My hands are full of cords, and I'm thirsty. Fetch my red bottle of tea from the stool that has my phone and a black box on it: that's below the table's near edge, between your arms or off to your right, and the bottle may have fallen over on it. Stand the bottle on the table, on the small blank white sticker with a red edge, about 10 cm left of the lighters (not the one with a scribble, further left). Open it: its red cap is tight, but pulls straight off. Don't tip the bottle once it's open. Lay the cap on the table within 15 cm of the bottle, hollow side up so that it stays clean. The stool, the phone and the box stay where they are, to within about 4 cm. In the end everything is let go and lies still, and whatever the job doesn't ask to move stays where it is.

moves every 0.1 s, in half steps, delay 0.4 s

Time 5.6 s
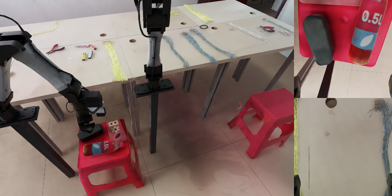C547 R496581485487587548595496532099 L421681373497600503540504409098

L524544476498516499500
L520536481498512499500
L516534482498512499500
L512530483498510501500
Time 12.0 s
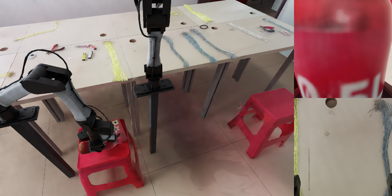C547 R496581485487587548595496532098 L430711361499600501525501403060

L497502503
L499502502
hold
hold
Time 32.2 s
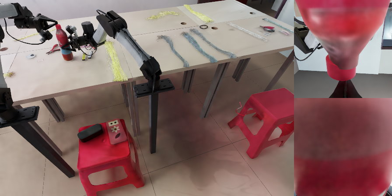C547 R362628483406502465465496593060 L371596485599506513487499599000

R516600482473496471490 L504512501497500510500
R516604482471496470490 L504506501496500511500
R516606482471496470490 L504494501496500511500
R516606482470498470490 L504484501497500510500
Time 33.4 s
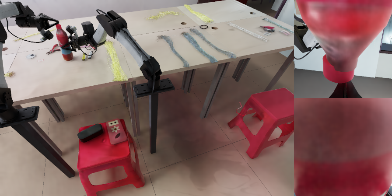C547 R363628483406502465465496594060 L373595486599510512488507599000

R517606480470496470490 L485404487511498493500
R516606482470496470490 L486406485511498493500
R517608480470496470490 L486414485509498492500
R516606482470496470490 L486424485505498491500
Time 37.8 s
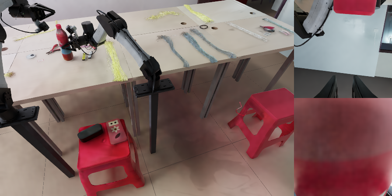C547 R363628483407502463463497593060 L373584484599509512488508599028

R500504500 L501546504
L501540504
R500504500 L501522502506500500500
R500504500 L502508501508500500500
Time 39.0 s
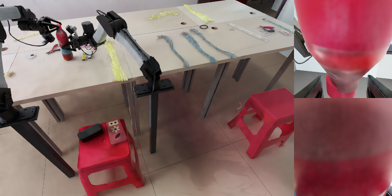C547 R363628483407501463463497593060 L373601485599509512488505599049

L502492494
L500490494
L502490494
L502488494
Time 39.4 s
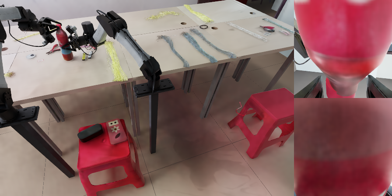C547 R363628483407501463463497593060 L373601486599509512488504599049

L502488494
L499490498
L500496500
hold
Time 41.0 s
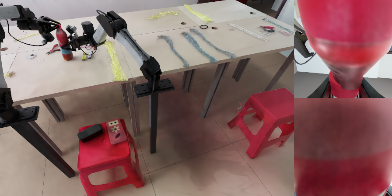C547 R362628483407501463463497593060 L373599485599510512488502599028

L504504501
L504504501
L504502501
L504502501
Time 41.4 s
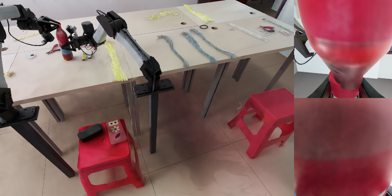C547 R362628483407501463463497593060 L373599485599510512488503599028

L504504501
L504502501
L502502501
hold
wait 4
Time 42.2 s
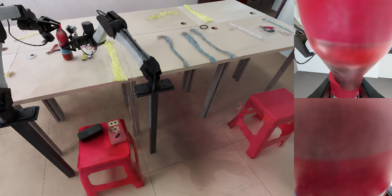C547 R362628483407501463463498593060 L373599485599509511488503599028

R501508498
R501514496497500497490
R504526495494500494490
R506538494491500489490
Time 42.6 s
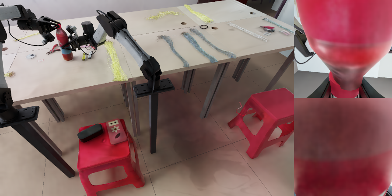C547 R362628483407501464464498593060 L373599485599509511488503599028

R509552492488498486490
R512566489485498481490
R514580488480500477490
R517592484477500474490 L502500501
R518598482475498472490 L502494501
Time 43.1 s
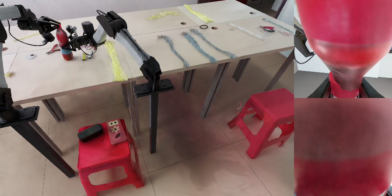C547 R362628483407501464464497593060 L373599485599509511489502599028

R518604482474498469490 L499488502
R518602482474498469490 L499478502
R518604481474498469490 L501468502
R518604481474498469490 L499458502
R518602481476498470490 L500446500
R518604481475498472490 L499436498
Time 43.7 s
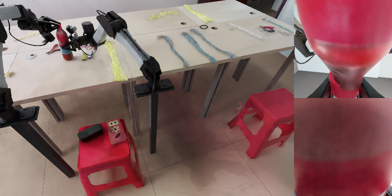C547 R363628483407501464464498593060 L373599485599510511489503599028

R517604478475498472490 L497424495
R517604478477496472490 L496414493504498493490
R515604477478496470490 L497402491507498492490
R516604476478496470490 L495392488507498490490
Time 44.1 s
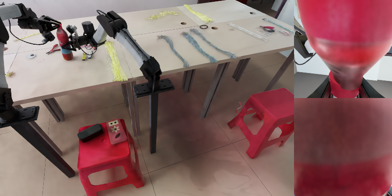C547 R363628484406501465465499594060 L374599486599513510489505599028

R516604476478496470490 L496380486510498488490
R516606474478494470490 L495370482510498486490
R516606474479494473490 L496360480512500483490
R517606472479494473490 L497350476513500479490
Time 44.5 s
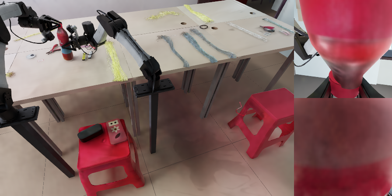C547 R363627484406501465465500594060 L374599487598516510488506599028

R517606472479494473490 L495352475513500477490
R518606470481492473490 L496352472515502471490
R518606470481492473490 L496352472516502469490
R518606470481492473490 L496352472516502467490
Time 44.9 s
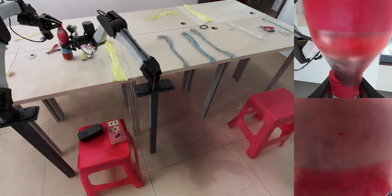C547 R363627485406501466466501594060 L374599488597523511487508599028

R518606470481492473490 L496352472518502468490
R518606470481492473490 L496352472518502468490
R518606470481492473490 L498354472516502467490
R518606470479492473490 L501378469513502472490
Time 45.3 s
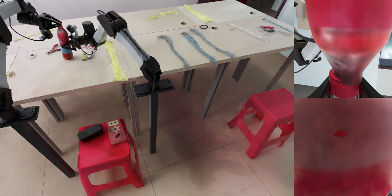C547 R363627485406501467467501594060 L374599488596525511487508599028

R518604474477494472490 L498456480497500489490
R520602477475494472490 L493522504486498498490
R517594480475494473490 L490564524482496503490
R516586482478494475490 L489576528482496505490
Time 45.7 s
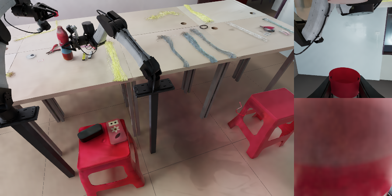C547 R362628484406501466466497594060 L375575483599509511489496599028

R512570483481494480490 L489576528486496506490
R510560486484494483490 L490570526489496507490
R508550488488494486490 L490568526489496507490
R505540489491494489490 L490568526489496507490
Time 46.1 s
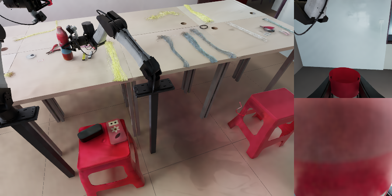C547 R362628484406501466466497594060 L376569480599506510490498600028

R505534491492494491490 L490562524491496508490
R505528491494494492490 L491554522493496508490
R504522493495494494490 L494546519495498509490
R502516492497494497490 L497538516495498509490
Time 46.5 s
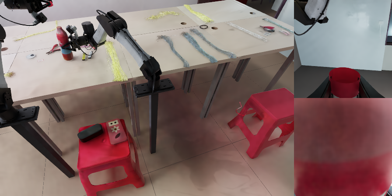C547 R362628484406501466466497594060 L376570481599505510490501600028

R502514492497494497490 L500524508498498508490
R502510494499494498490 L500506500500498506490
R502506494500494500490 L502492494
R502506494 L502490494
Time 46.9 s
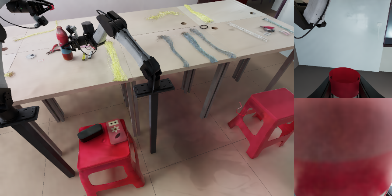C547 R362628484406501466466497594060 L374576484599506510489503599028

R502506494 L502488492
R502506494 L502480492
R502506494 L502476492
R502506494 L502482494
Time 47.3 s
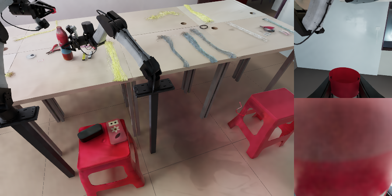C547 R362628484406502466466497594060 L374580485599509511489505599028

R502506494 L501494496
R502506494 L502506501
R502506494 L501508502
R502506494 L501504502
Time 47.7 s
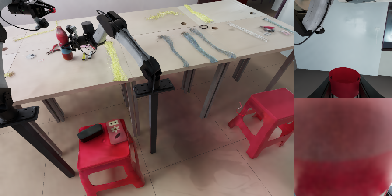C547 R362628484406502465465497594060 L374577484599509512488502599028

R502506494
R502506494
R502506494
R502506494
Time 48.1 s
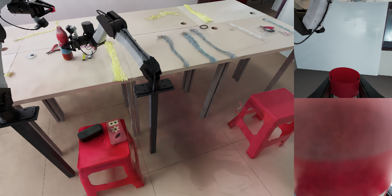C547 R362628484406502465465497594060 L374577484599509512488503599028

R501498498502498501490 L500502500546504506490
R499490502503500503490 L500502500593508512490
R499492502 L500500500633512518490
R499492502 L501494498655512520490
R499492502 L501492498667514522490
R499492502 L499492498671514521490
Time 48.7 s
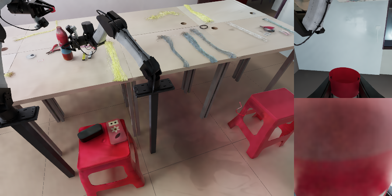C547 R362628484406502465465497594060 L374578484599509512489490599028

R499492502 L499490498677514523490
R498492499 L501490498677514523490
R500492500 L501490496679514523490
R499492502 L501488496679516523490
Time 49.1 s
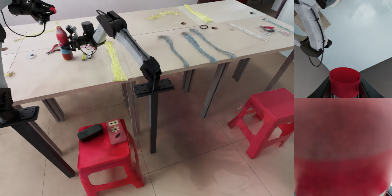C547 R362628484406502465465497594060 L374580485599510513498427568028

R500492500 L499484496683516523490
R499492502 L499480496683516523490
R500492500 L478498495642508520490
R500492500 L455520497599498518490
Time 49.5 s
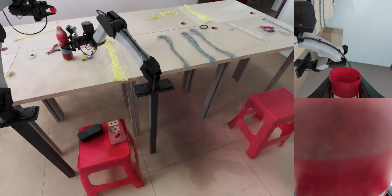C547 R362628484406502465465497594060 L374581487599509514510401497028

R500492500 L431540492566490516490
R500494500 L417550483547484517490
R500494500 L423536479545484518490
R500494500 L433526471546486520490
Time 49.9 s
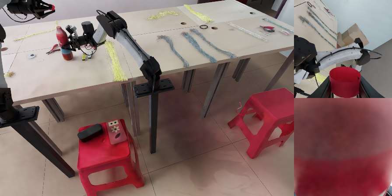C547 R362628484406502465465497594060 L373579487599508515516428432028

R500494500 L440528469545488522490
R500494500 L445538468541488523490
R500496500 L453556477539492524490
R499496502 L461570484538494526490
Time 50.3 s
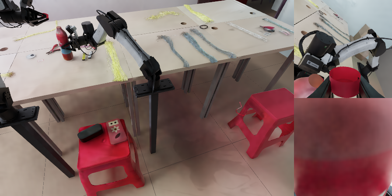C547 R362628484406502465465497594060 L359588484596510525526438426028

R499496502 L469568491536498526490
R500496500 L478576495534500527490
R498496499 L482576503535502528490
R498496499 L488586507533504529490
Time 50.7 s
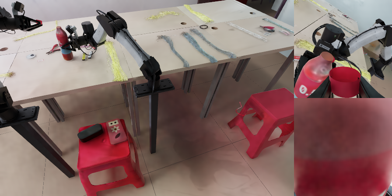C547 R362628484406502465465497594060 L352596479594514532535450421028

R499496502 L488592505531506528490
R500496500 L488598505529506528490
R500496500 L489610503525506527490
R498496499 L490620499522508525490
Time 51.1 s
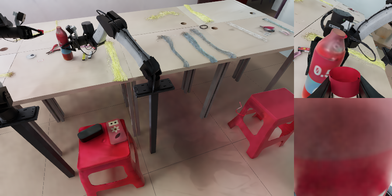C547 R362628484406502465465497594060 L350607477592519534539462416028

R499496502 L490622497522508525490
R499496502 L491620495523508526490
R500496500 L493616489522508523490
R500496500 L493606489520508523490
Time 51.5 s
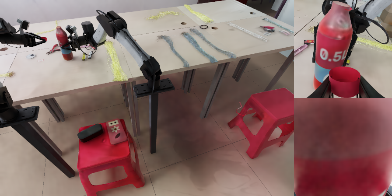C547 R362628484406502465465497594060 L349619477591525534539477411028

R500496500 L492594491519508520490
R500496500 L494574494514506517490
R500496500 L493564496511506512490
L495560496508504509490
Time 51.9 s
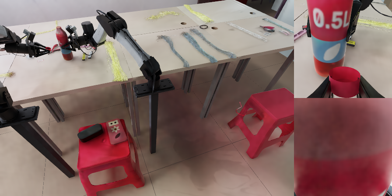C547 R362628484406502465465497594060 L349633475589530533538488408028

L495560494504504507490
R500496500 L496552493502502507490
L495548494
L497544495
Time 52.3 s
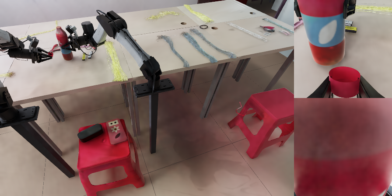C547 R362628484406502465465497594060 L349640474589533533536497407028

R498496499 L497546495
L498548493
L498546493
L498544493
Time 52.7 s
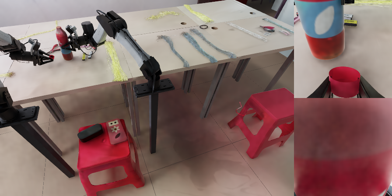C547 R362628484406502465465497594060 L349643474588534533535499406028

L498538493
L498534493
L499530491
L499530491
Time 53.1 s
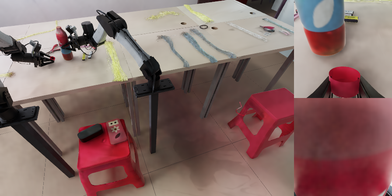C547 R362628484406502465465497594060 L349646474588534533535500406028

L499530491
L499530491
L499526491
L498516493
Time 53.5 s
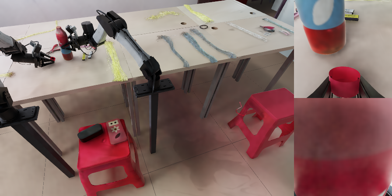C547 R362628484406502465465497594060 L349647474588534533535500406028

L498506499
L498502499
hold
hold
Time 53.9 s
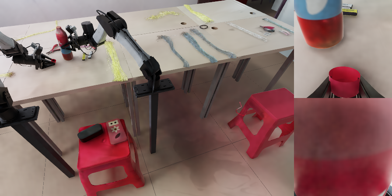C547 R362628484406502465465497594060 L349650473588535532535499406028

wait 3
R500492500
R500488500503500503490
R499482502505500506539 L498502499498500499514
R498476501506500506539
R497466503508500509532 L498502499498500499523
R498460501509498511500 L500502500498500499512
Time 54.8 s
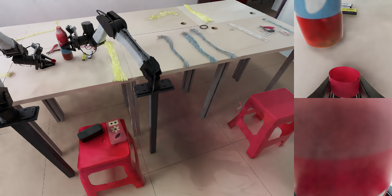C547 R362628484406502465465497594060 L349650473588535532535499406028

R498458499511498512500 L500502500498500499506
R501458498511498512500 L499500502
R511466499506498508500 L494492500498498501500
R520470502505496506500 L488482498500496500500
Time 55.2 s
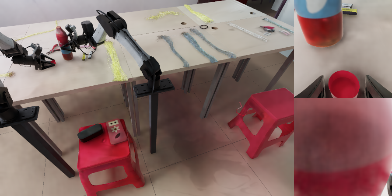C547 R361626485406501467467495594097 L349650473588534533535499406051

R540470506501496502500 L475462494500492500500
R558470507499496498500 L461444492500488500500
R570464511497496497500 L458428487500486500500
R567446508500494500500 L464418487502488501500
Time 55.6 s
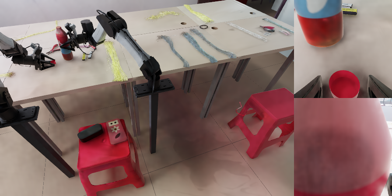C547 R361624485406499467467492594097 L348650473588535533535499406052

R554436500503492503500 L478416489504492499500
R543442490503490503500 L488426492506494500500
R536454484501490502500 L492436491504496499500
R534460485500490500500 L494442494506496500500
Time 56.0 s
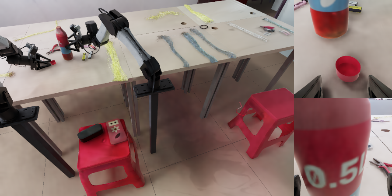C547 R369627490405502470470498595097 L341647472585536538542496409052

R534462485500490500500 L494442494507496498500
R533458489501490502500 L494442494509496499500
R531454488501492502500 L495442494509496499500
R527456487503492503500 L499446496509498499500
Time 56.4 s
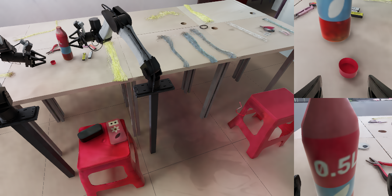C547 R373625491405502469469498595097 L338642471584537540544495411052

R526456485503492503500 L499446496509498499500
R526454485503490503500 L499448496509498499500
R522456484503492503500 L501448498509498499500
R519458485503492503500 L502450499509498499500
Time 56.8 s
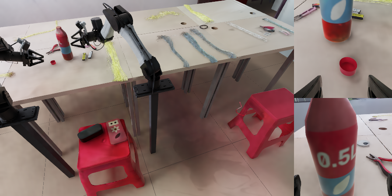C547 R376625492405503469469500595097 L336640470583537542546496411052

R515458484503492503500 L504454499509500499500
R515460484503492505500 L504456499509500499500
R513458483503492505500 L504456499509500499500
R513458483505492506500 L504456501511500499500
